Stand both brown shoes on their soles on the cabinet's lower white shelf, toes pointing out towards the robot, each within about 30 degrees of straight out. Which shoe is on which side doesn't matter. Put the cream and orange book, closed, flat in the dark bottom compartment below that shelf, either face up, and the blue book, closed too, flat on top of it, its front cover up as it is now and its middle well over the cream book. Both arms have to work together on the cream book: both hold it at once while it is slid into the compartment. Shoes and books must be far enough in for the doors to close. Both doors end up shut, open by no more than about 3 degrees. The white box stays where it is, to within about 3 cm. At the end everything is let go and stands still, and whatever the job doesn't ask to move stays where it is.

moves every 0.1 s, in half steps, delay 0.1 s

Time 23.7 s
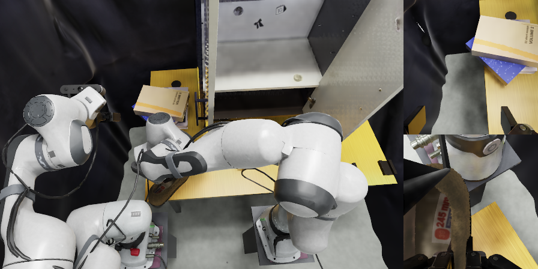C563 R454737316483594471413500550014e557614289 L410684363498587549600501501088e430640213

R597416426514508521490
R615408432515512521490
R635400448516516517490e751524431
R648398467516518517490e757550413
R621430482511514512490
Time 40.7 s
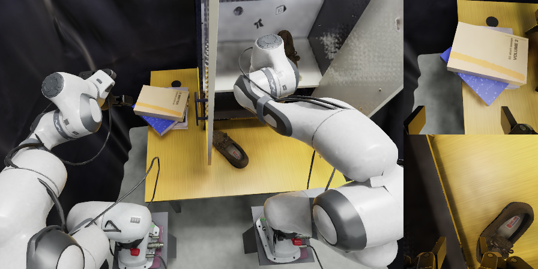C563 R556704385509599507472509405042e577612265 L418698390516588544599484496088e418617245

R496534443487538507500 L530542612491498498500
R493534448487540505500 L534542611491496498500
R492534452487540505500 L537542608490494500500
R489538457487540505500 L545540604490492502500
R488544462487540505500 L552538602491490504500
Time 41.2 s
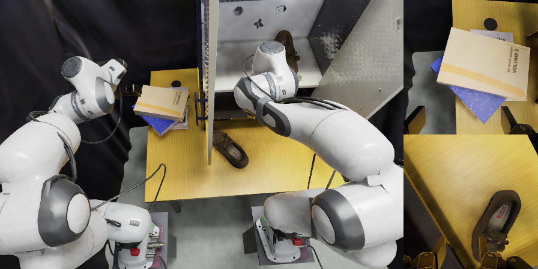C563 R554710379503600500451502413042e577612266 L424705406516591539598483498088e419611267

R487546466487540505500 L558538599491488504500
R485554471487540505500 L564538593492484508500
R482562476487538505500 L565538589493482514500
R483564482489536505500 L563534581496482516500
R488552484492528502500 L547526567497486511500
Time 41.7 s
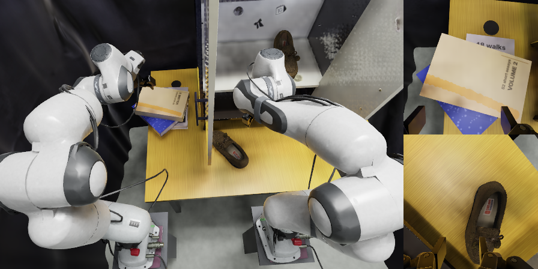C563 R550719375497600492433492426042e576611269 L435711419510593534599487507088e424611284

R490550486492524502500 L538518552500486510500
R490548486494520501500 L525512541503486512500
R490546486496518499500 L523508533505486513500
R492542485496516499500 L524504529505488511500
R492536485496514499500 L521504526504490509500
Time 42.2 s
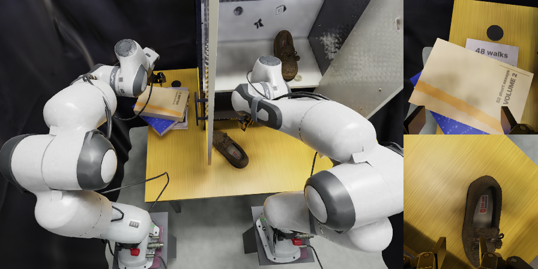C563 R548727374493599489425488435042e575611274 L442715426500594534599494515088e427612293

R495530487498512499500 L518504524504492507500
R497526488498512499500e482500502 L514504521503494505500
R497524488498512499500e482500502 L514504521503494505500
R497524488498510499500 L513504519503494505500
R499524488498510499500 L513504519503494505500
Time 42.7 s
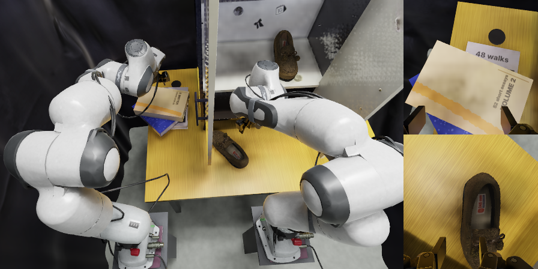C563 R547732374492599488422486439042e574611277 L445715427495593535598498519088e429613295

R499518488498508499500 L511504518503496505500
R501514487498506499500 L508504517
R501508487 L506502515
R501506489 L503502514
R501504489 L503500514
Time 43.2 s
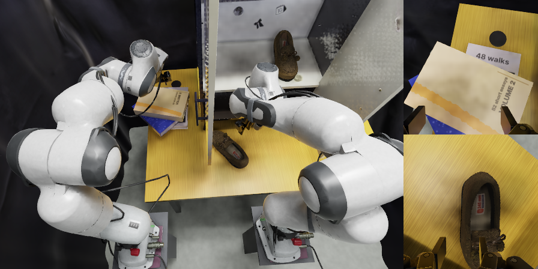C563 R546734374491599487421485441042e573611279 L447716428493593536598499521088e429613296

R501504489 L503500514
R501504489 L503502512
R502502491 L502502508
R501498496 L501502504
R501496498
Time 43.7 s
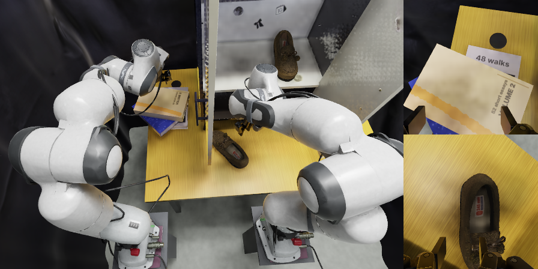C563 R546735373492599486420485442042e573611279 L447716429492593536598500521088e429613297

R501494498
R501494498
R501496498
hold
hold
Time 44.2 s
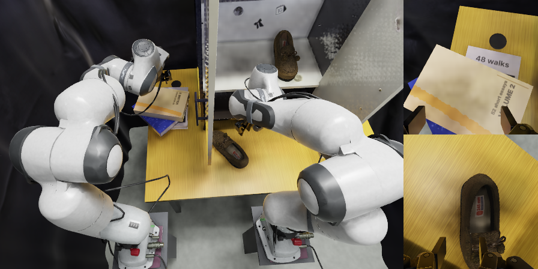C563 R547735373492599487419486442042e572611278 L447716430492593536598500521088e429614297

hold
hold
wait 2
R498530492500502500500
R496558484
R496582476500504500500
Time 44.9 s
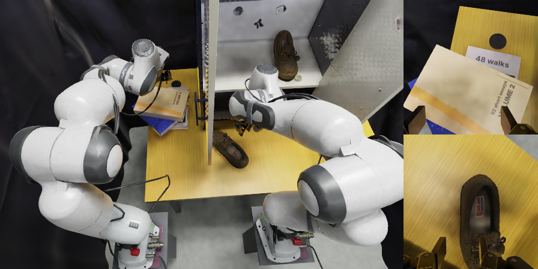C563 R547736372492599487419486443042e572611278 L447716430492593537598500521088e429614297

R492600477
R490606484
R485604491
R482604494
R480606495
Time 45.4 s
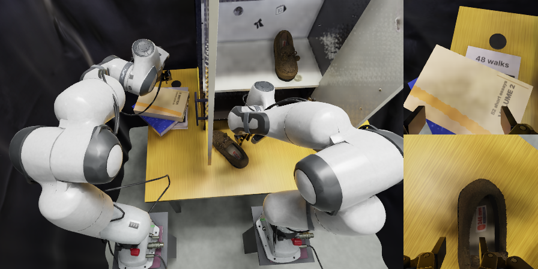C563 R547752368492599489418487444042e572611285 L447716430492593537598500521088e429614297

R481584497
R483578496
R483574498
R483566498
R485562498
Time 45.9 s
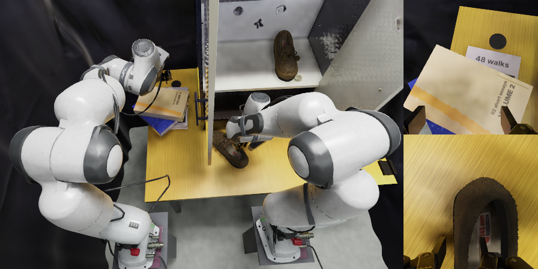C563 R546765366492599488418486444042e571613297 L447716430492593537598500521088e429614297

R487544499498498499460
R488530501498498499460
R491518504500498498461
R491510506500498498471
R491508506500498498481
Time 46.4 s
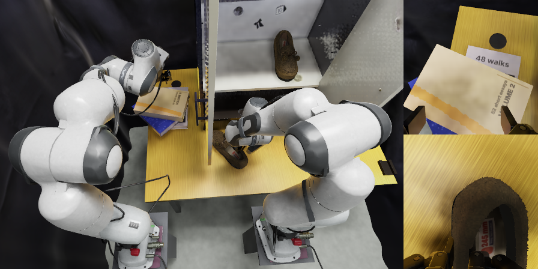C563 R545771365491599488418486445017e571614304 L447716429492593537598500521088e429613297

R491510504500496498486
R493508504500496498487
R495508505500498500487
R497508505
R499506504
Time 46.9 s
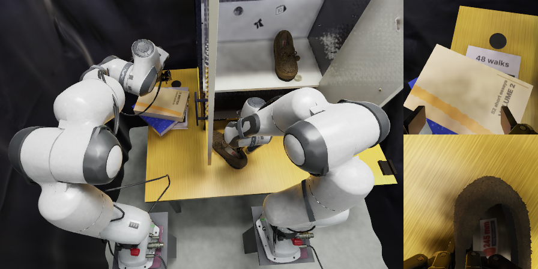C563 R544771365492599488418487444014e571614304 L447716429492593537598500521088e429613297

R501504504
R500504502
R500492502
R502480501
R502458500
R502436500
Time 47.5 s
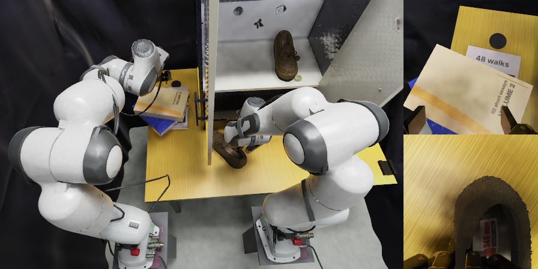C563 R544771366492599488418487444014e571614304 L447716429492593537598500521088e429613297

R503436497
R505442495
R506456490
R505466488
R505472486
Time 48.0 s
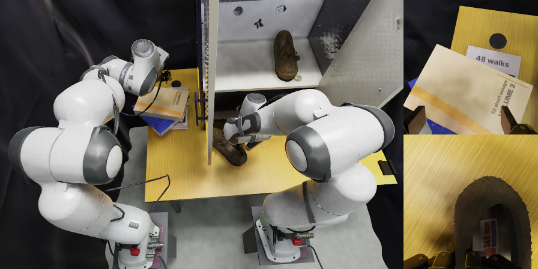C563 R543766367492599488419487443013e571613300 L447716429492593537598500521088e429613297

R503476489
R504480493
R505488495
R503496495
R503500497
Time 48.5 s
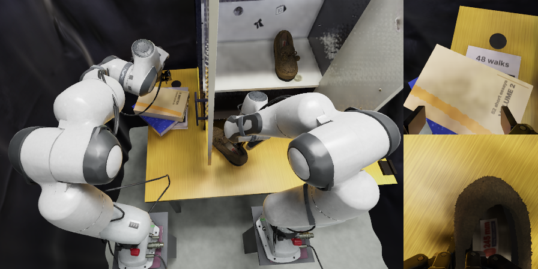C563 R544763366492599488418487445013e571612296 L447716429492593537598500521088e429613297

hold
R500504502
R499504504
R499504504
R499504504
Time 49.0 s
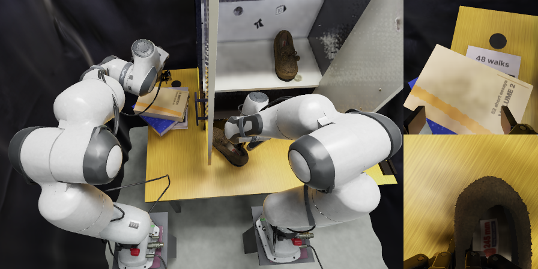C563 R544763365492599488418487444013e571612295 L447716429492593537598500521088e429613297

R499504504
R499504504
R499504504
R497504505
R497504503
R497504505
R497502505
R497502505
R498500507
R498500507
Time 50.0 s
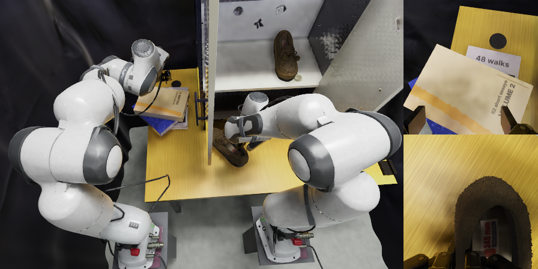C563 R544763365492599487418486444013e571612295 L447716429492593537598500521088e429613297

R499500504
hold
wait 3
L497514528498498499500
L495528553496494499500
L492540576495492497500
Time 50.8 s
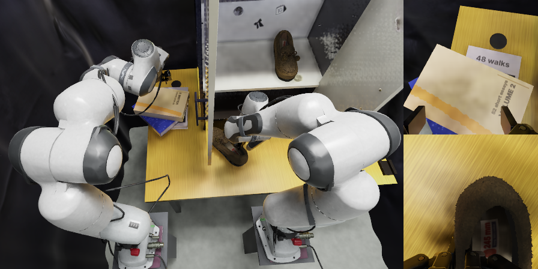C563 R544763366492599488418486444012e571612296 L446716430492593536598500521088e430614298

L495550596495492497500
L497554606495492497500
L498554608495492497500
L500554609495492497500
L498554610493490498500
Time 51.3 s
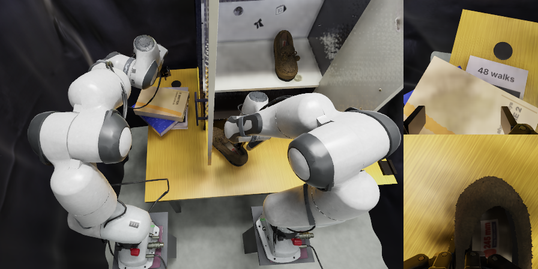C563 R544763366492599488418486444012e571612296 L444724443491594534597500526088e432619311

L499554605493490498500
L498558601493490498500
L500562599493490498500
L501562595493490498500
L500568591493490498500
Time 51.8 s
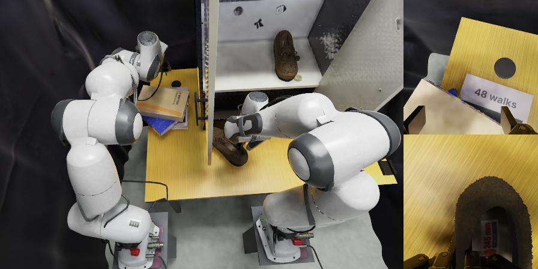C563 R544763366492599488418486444012e571612296 L442734458490594532595499531088e434630327

L501574586494490500500
L501576580494490500500
L505586561494492500500
L507594544495492497500
L509572527497494497500
